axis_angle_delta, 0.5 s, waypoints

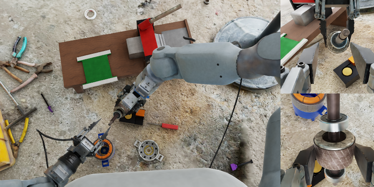R 356 66 180, -27 53 -81, 65 71 25, 47. L 292 122 243, 74 -61 -28, -68 -70 -24, 41. Camera 104 7 1197, 29 -2 -96, -5 -100 0

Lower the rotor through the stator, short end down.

right position: 0.5 0.9 0.5; rotation: 0.25 0.53 -0.81 1.9; gripper: 0.4
left position: 0.1 -0.1 0.0; rotation: 0.06 0.99 -0.13 0.1; gripper: 4.0
